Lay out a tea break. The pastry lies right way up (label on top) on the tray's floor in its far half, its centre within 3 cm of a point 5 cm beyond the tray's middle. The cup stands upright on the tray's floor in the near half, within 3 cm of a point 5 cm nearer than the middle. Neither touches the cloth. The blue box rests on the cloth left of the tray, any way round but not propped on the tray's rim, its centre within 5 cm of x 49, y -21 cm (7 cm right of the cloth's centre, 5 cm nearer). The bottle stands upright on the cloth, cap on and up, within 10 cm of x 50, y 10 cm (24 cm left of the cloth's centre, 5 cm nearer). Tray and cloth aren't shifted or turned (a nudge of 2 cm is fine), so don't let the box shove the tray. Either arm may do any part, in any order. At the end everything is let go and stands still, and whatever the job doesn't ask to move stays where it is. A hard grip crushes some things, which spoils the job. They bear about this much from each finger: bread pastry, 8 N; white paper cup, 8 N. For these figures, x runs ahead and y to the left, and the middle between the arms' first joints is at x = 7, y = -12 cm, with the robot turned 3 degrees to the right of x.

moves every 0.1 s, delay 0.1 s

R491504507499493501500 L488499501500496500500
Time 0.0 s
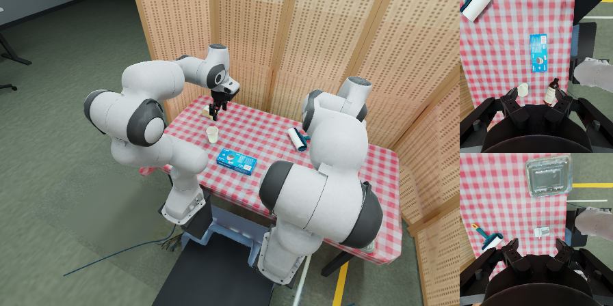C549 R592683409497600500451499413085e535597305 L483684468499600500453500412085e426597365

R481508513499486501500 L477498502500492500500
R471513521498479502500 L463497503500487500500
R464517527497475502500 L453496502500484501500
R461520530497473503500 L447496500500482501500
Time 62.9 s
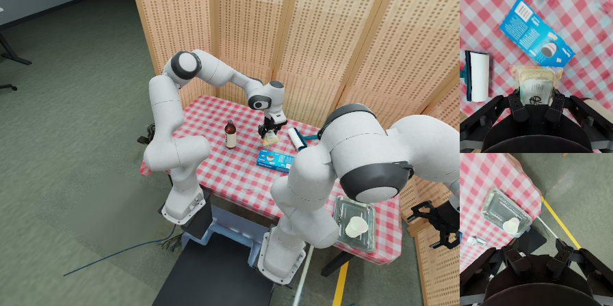C549 R656697327474596490534499406085e561589330 L552734479502600497406501465064e445620462

L527500477504505501500
L529500477504505501500
L531501477503505501500
L534502474503506501500
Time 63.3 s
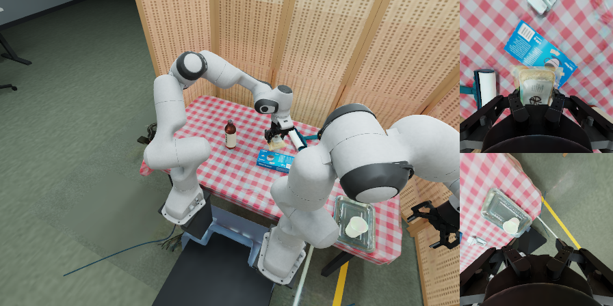C549 R656697327474596490534499406085e561589330 L560734469502600498404501471064e451620462

L528503479503505501500
L530504478502505501500
L531506477502505501500
L535506475502506501500
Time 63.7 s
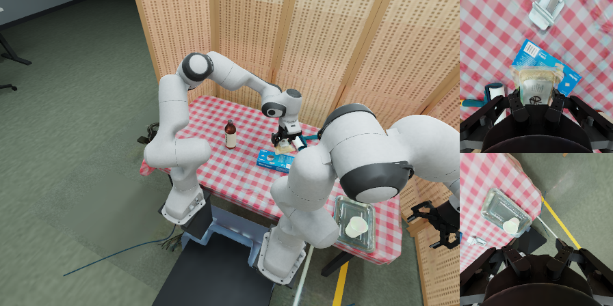C549 R656697327474596490534499406085e561589330 L568733460502600498402502478064e458621461

L530507480502504501500
L531507477502504502500
L532507476502505501500
L535507473502506501500
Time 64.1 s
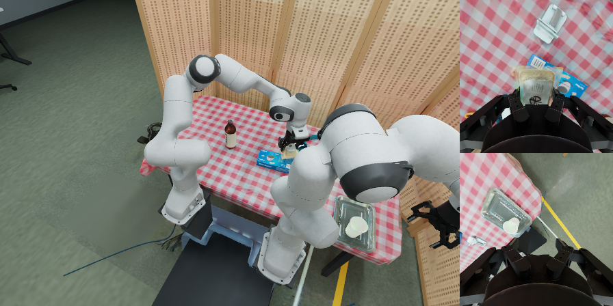C549 R656697327474596490534499406085e561589330 L576733452502600498401501484064e465623461

L530507479503505501500
L531507477503505501500
L532508476503505501500
L535508472502505501500
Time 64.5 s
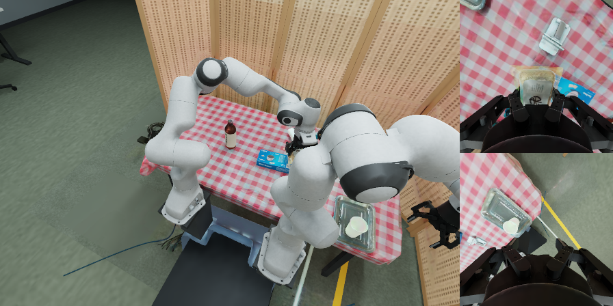C549 R656697327474596490534499406085e561589330 L584733443502600498400501491064e473626459

L530508478502504501500
L531508476502505501500
L532509475502505501500
L535509472503506501500
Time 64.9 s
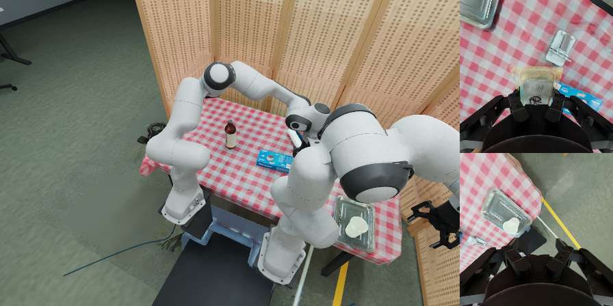C549 R656697327474596490534499406085e561589330 L592734434501600497400501497064e481629457

L530509477503505501500
L531510475503506501500
L532510474502506501500
L535510472502507500500
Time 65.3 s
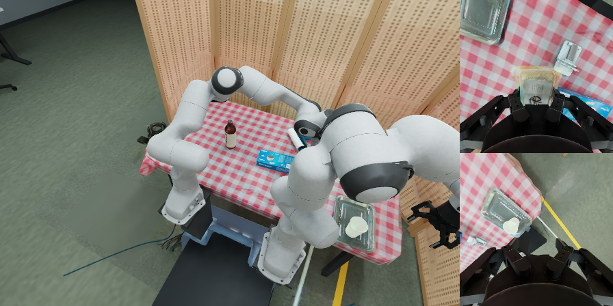C549 R656697327474596490534499406085e561589330 L599735424501600498400501502064e489632454

L530510478502506500500
L530511476503507501500
L531511474503507501500
L534512470503508501500
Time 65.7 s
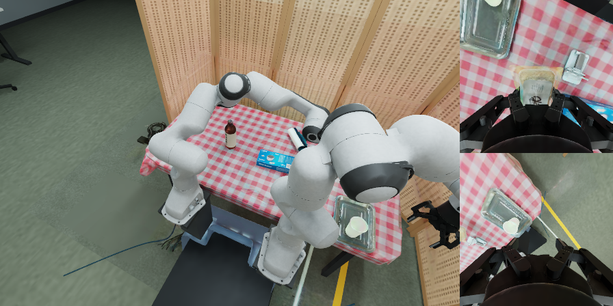C549 R656697327474596490534499406085e561589330 L606736416501600498400501509064e497636449

L530511476503507500500
L531511474503507500500
L532511474502507500500
L535511471502508501500
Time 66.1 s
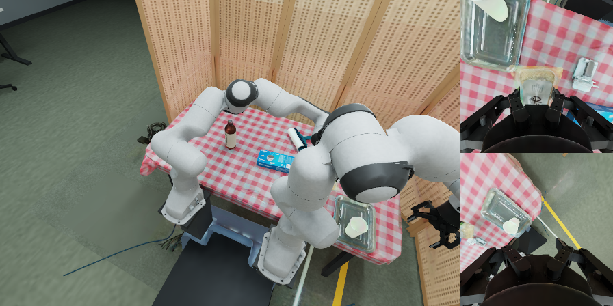C549 R656697327474596490534499406085e561589330 L614737406501600497401502516064e504641443

L530511477503506501500
L531512474503506501500
L532512472503507500500
L535512469503508500500
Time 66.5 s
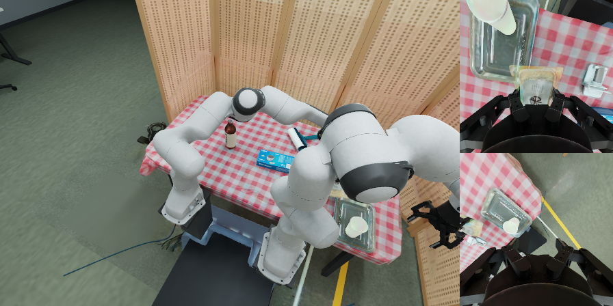C549 R656697327474596490534499406085e561589330 L621738396501600497402502522064e511646436

L530511476503506500500
L531512474503506501500
L532512474503507501500
L535513470503507500500
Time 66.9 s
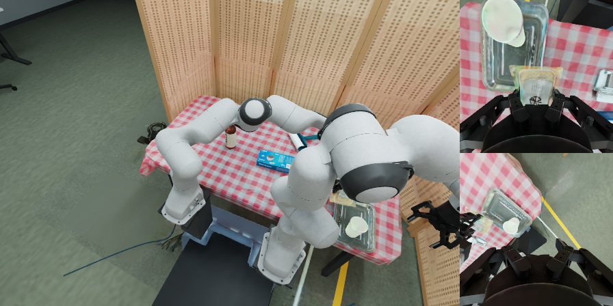C549 R656697327474596490534499406085e561589330 L628740387501600497404502529064e517652426

L530512476503506500500
L526519478503505500500
L523524484503504500500
L521526488503504500500
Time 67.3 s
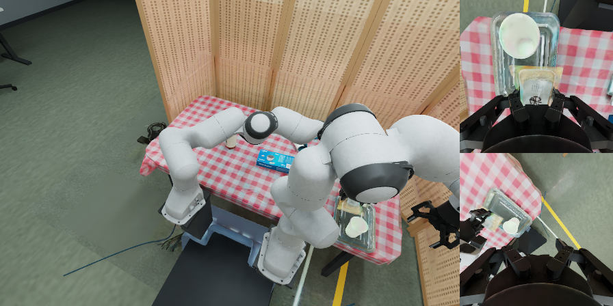C549 R656697327474596490534499406085e561589330 L635742378501600497406502535064e522659415

L519526491503503501500
L516523492503502501500
L513518494504502500500
L510516498504501500500
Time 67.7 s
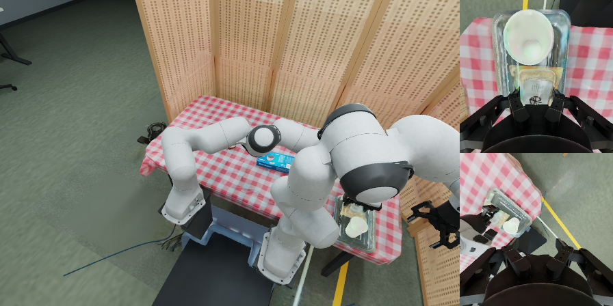C549 R656697327474596490534499406085e561589330 L639749374500600496407502538064e524666406

L507514501504500500500
L505513504504500500500
L503513505504500500500e500511486
L502513505504500500500e500509488
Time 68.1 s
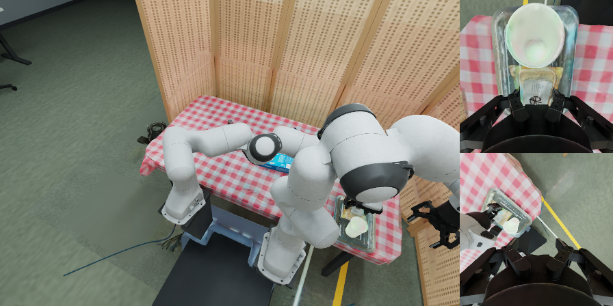C549 R656697327474596490534499406085e561589330 L640752374500600497407501538064e525671401

L502511503503500500500
L503507499
L504504498
L504503497e500504494
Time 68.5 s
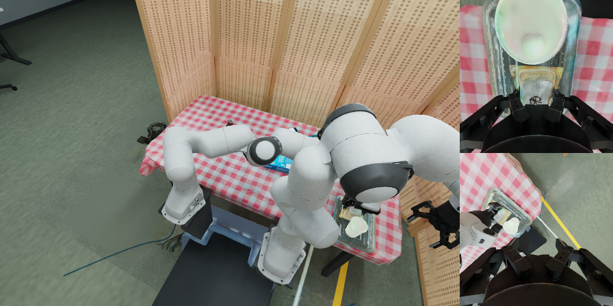C549 R656697327474596490534499406085e561589330 L640754375499600499407500538064e525672399

L504502498
L503502498e500503496
L504502498e500502497
L503502498
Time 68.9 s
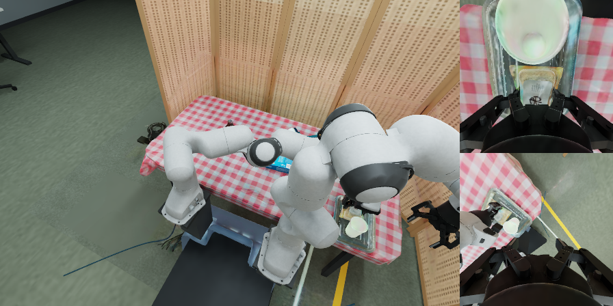C549 R656697327474596490534499406085e561589330 L640754375499600499407500538064e525673398

L502502498e500502499
hold
hold
L500501502
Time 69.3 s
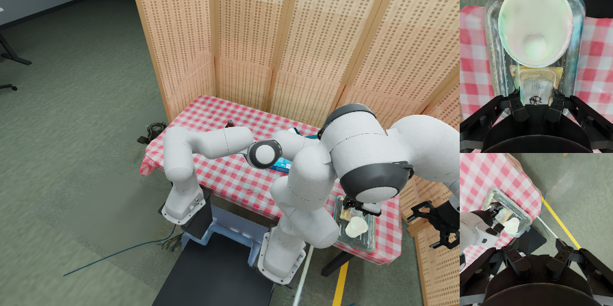C549 R656697327474596490534499406085e561589330 L641755374500600499407500538064e525673397

hold
hold
hold
hold
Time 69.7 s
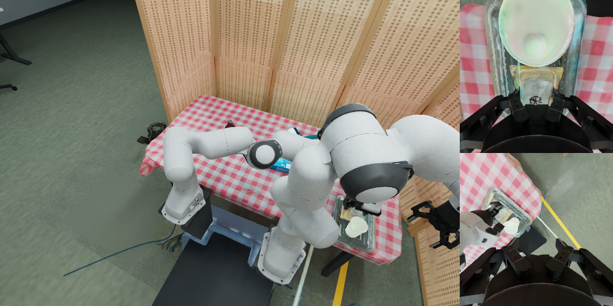C549 R656697327474596490534499406085e561589330 L641755374501600500408501538064e525673397

hold
L498500501
L498500501
L498500501
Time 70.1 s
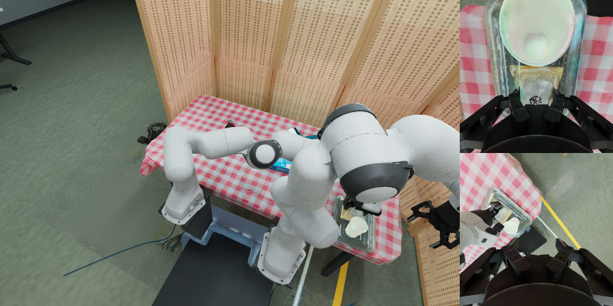C549 R656697327474596490534499406085e561589330 L641755374501600499407501538064e525674397

L498500501
hold
L498500500500500500521
L498500500500500500521
L499500500500500500518
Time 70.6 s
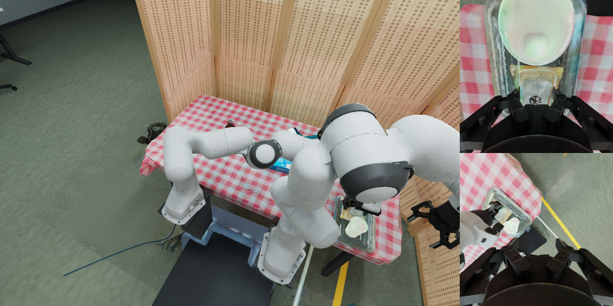C549 R656697327474596490534499406085e561589330 L641755375500600499407501538076e525673397

L500499499500500500509
L501497498
L501497498
L501498498
L500498499
L500498499
L500498499
hold
